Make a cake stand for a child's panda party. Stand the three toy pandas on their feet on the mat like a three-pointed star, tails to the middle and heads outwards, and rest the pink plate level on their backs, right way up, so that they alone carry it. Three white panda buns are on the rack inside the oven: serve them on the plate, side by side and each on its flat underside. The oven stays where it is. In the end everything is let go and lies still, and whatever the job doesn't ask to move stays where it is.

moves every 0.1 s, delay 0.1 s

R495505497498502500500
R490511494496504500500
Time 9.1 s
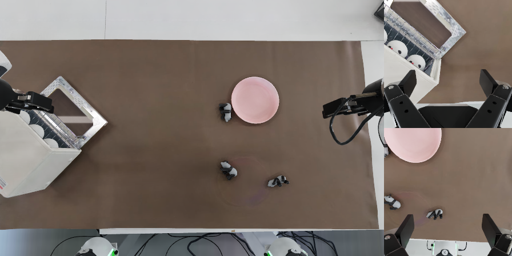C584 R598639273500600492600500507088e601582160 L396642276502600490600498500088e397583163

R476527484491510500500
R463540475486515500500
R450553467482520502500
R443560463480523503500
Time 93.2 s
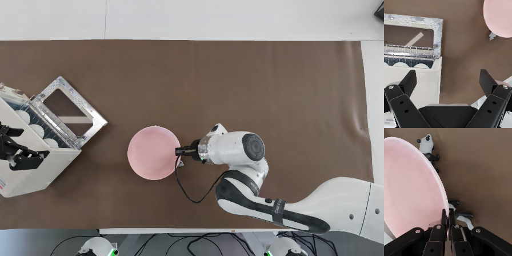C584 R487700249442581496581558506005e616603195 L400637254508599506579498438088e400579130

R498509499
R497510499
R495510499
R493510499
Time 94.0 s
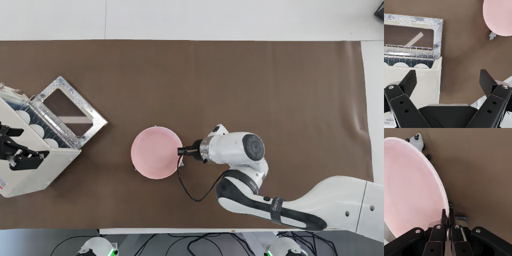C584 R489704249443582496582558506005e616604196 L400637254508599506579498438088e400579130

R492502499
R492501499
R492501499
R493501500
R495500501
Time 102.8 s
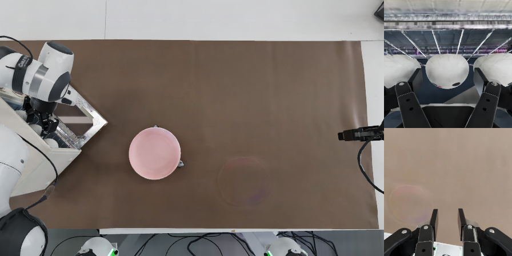C584 R607646260485599499599515508029e648593146 L354695268444554437574497433074e396611203

L487504488501500503500
L488503490501501503500
L490502491501501503500
L492500494501501503500
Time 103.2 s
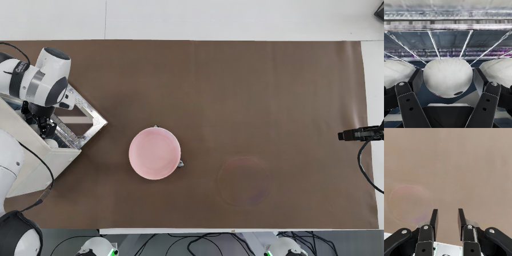C584 R607646260485599499599515508029e648593146 L351697264444554437574497433074e395610201

L494498495501501503500
L495497498501500503500
L495496499501500503500
L496496500502500503500
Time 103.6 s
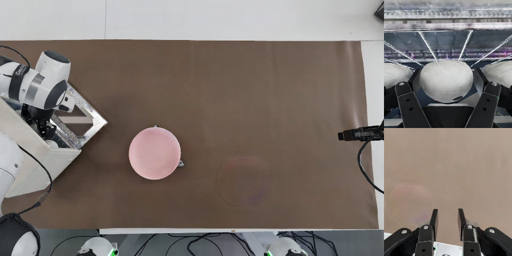C584 R607646260485599499599515508029e648593146 L350698263444554437574497433074e394609200

L496496501502500503500
L496496501501500503500
L496495501501500503500
L497496500501500503500
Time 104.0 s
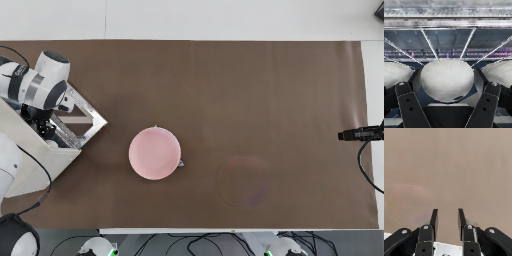C584 R607646260485599499599515508029e648593146 L350698263444554437574498433074e394608200

L498497500
hold
hold
hold
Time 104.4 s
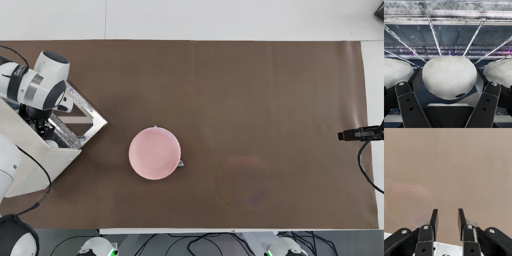C584 R607646260485599499599515508029e648593146 L349697263443553437574500433074e394608200

L501500501500501500460
L501500501500501500460
L501500501500501500460
L501500500500500500460
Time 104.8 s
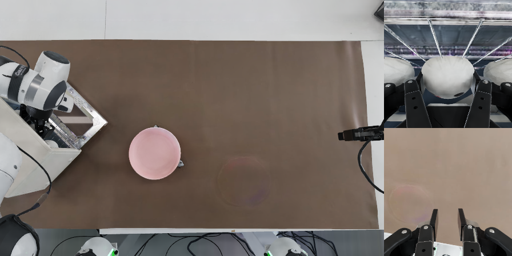C584 R607646260485599499599515508029e648593146 L349697263443553438574500432060e395608200

L500500500500500500460
L500500500500500500460
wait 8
L501497501
L502495502
L512489513
L522485524
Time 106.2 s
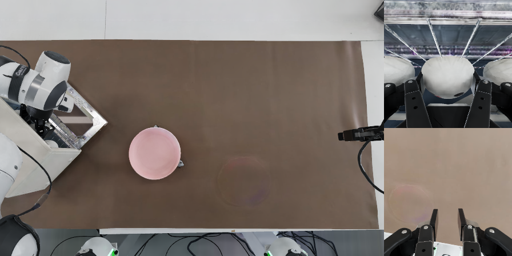C584 R607646259485599499599515508029e648593146 L350696264442553438573501432060e396608200

L536480539499502500490
L546478552498504499490
L560482551497512499490
L569487545496519499490
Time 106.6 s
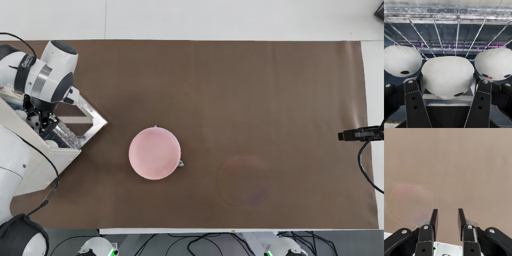C584 R607646259485599499599515508029e648593146 L361688274438554443569503428060e401610201

L576496519496522499490
L580500495496522499490
L579501477496522499490
L576501466498522499490
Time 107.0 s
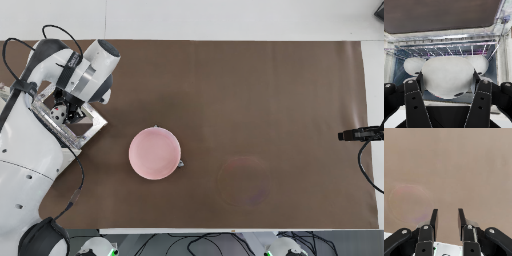C584 R607646259485599499599515508029e648593146 L387688279427553457551501414060e411610200

L574500461499522500490
L573499459500523500490
L573499460500523500490
L574501462500523500490
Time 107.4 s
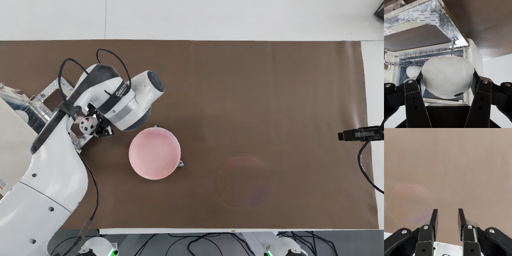C584 R607646259485599499599515508029e648593146 L412689268420554475529499404060e418602190

L574502464501522500490
L575502466501522500490
L575503467501522500490
L576503469500522500490
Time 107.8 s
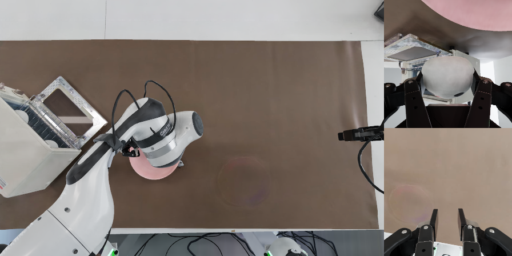C584 R607646259485599499599515508029e648593146 L437690256416554495506500400060e424598182

L556513478500516500490
L536523487500511500490
L514526497500504500490
L502527504
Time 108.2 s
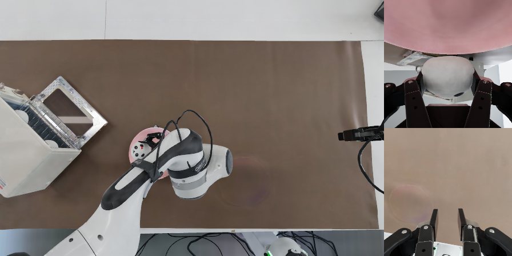C584 R607646259485599499599515508029e648593146 L452693249416554509489500401060e429597179

L499523506
L500519507
L501516506
L501514506
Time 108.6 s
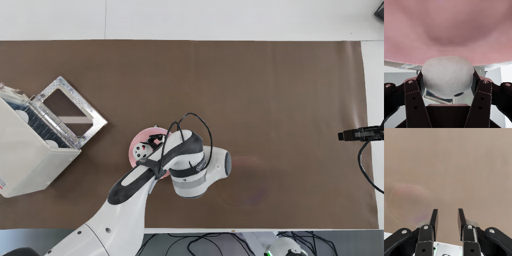C584 R607646259485599499599515508029e648593146 L452698249416554509489500401060e429599180

L501513506
L501513506
L501512506
L501512505
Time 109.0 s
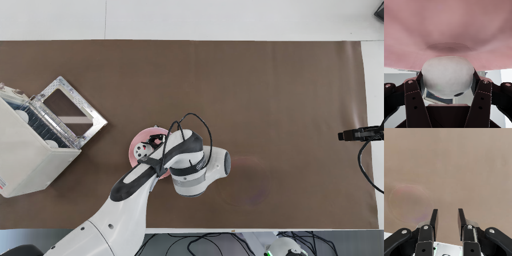C584 R607646259485599499599515508029e648593146 L452700249416554509489500401060e430600181

L501510505
L501509505
L501507505
L501506505
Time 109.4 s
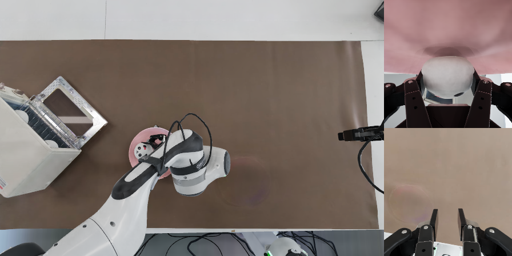C584 R607646259485599499599515508029e648593146 L452702249416554509489500401060e430600181

L501505505
L501505505
L501505505
L502504505
L503502504
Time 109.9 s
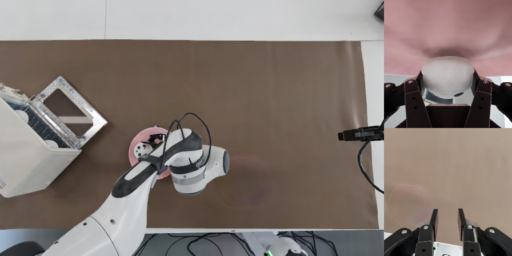C584 R607646259485599499599515508029e648593146 L451703250416554508490500400060e430601182

L504501502
L504499501
L502498499
L500498499
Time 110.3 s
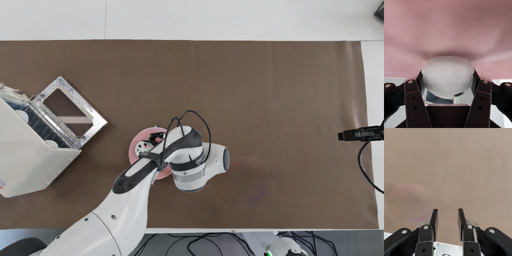C584 R607646259485599499599515508029e648593146 L452704251417555508490500400060e430602183

L499498498
L498498498
L498498499
hold
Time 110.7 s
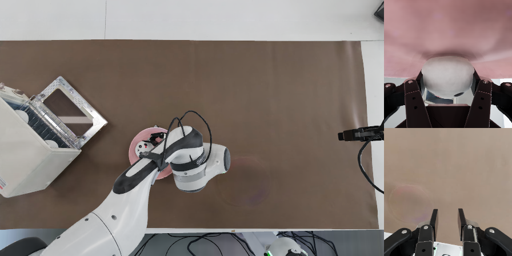C584 R607646259485599499599515508029e648593146 L452703251416554508491500400060e430602183

hold
hold
hold
L500500500500501500516
L500500500500500500516
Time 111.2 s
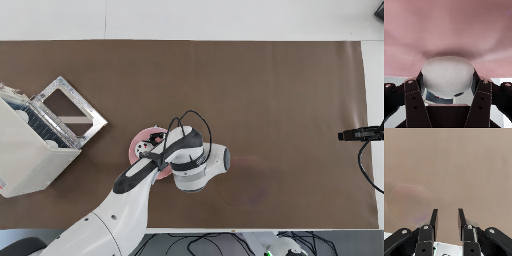C584 R607646259485599499599515508029e648593146 L452703251416554508491500400060e430602183

L500500499500500500516
L500500499500500500509
hold
hold
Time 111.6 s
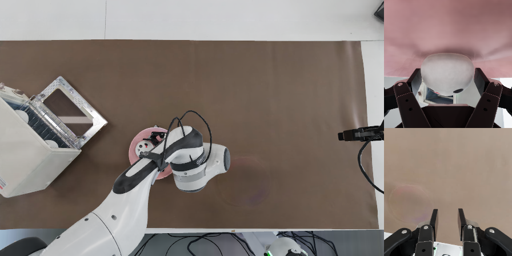C584 R607646259485599499599515508029e648593146 L452703250416554508491500400076e431602183

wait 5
L502499499
L504497499
L509494499
L514490499
L514482500500496499506
L513476500500491499506
L484477504499480498506
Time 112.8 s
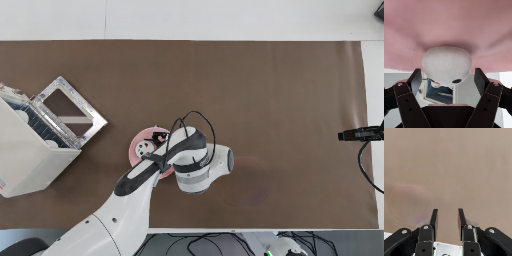C584 R607646259485599499599515508029e648593146 L454698251416553507492501400082e430602183

L456482507499470496500
L432488512499463495500
L418490514499459494500
L416488513500458494500
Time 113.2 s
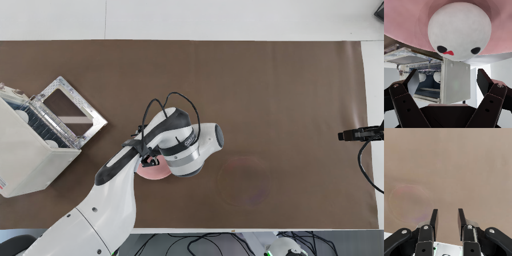C584 R607646259485599499599515508029e648593146 L438693254418554482522502403082e425602186

L420486510501459494500
L425484509502460494500
L428483509502461494500
L429483510502461495500
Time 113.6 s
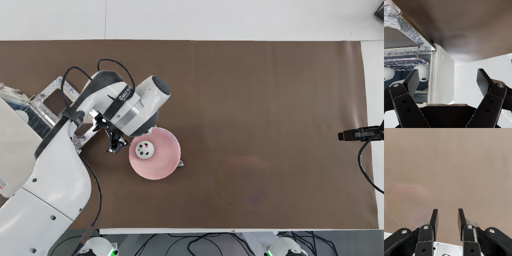C584 R607646259485599499599515508029e648593146 L410688258434557451560501420082e414603192

L429484512503460495500
L435489514503464496500
L441495516503467496500
L457505515502477497500
